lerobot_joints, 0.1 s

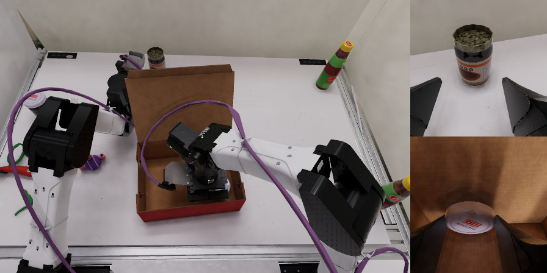R joints 50 114 80 -56 0 -45, 238 -61 26, 1 0 -100, 100 8 1, 62. L joints -13 142 82 62 3 -1, 631 160 64, 96 -26 3, -27 -96 1, 86. Camera -1 5 702, 51 -4 -86, -2 -100 4
{"right_j1.pos": 50.1, "right_j2.pos": 113.6, "right_j3.pos": 80.3, "right_j4.pos": -56.0, "right_j5.pos": 0.1, "right_j6.pos": -44.5, "right_grip.pos": 70, "left_j1.pos": -12.6, "left_j2.pos": 142.1, "left_j3.pos": 81.9, "left_j4.pos": 62.0, "left_j5.pos": 3.2, "left_j6.pos": -1.0, "left_grip.pos": 97}

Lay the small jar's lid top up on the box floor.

{"right_j1.pos": 50.2, "right_j2.pos": 113.9, "right_j3.pos": 80.1, "right_j4.pos": -55.6, "right_j5.pos": 0.0, "right_j6.pos": -44.5, "right_grip.pos": 24, "left_j1.pos": -12.6, "left_j2.pos": 142.1, "left_j3.pos": 81.9, "left_j4.pos": 62.0, "left_j5.pos": 3.2, "left_j6.pos": -1.0, "left_grip.pos": 98}
